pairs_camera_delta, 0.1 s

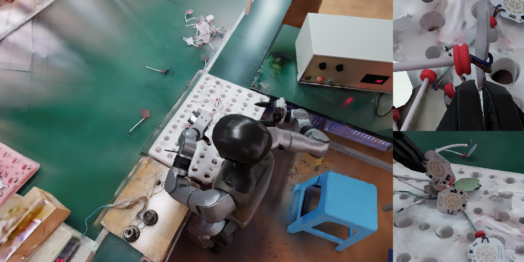R 249 -75 983, -98 -13 12, 17 -84 51, 82. L 44 -22 1024, 44 -28 85, 78 58 -22, 2. Camera 983, 0 -52 -86

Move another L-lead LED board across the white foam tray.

R: position x=+0 y=+0 z=+0 grip=+1 | L: position x=+0 y=-3 z=-3 rotation rx=+0.4 ry=+0.4 rz=+0.0 grip=-2
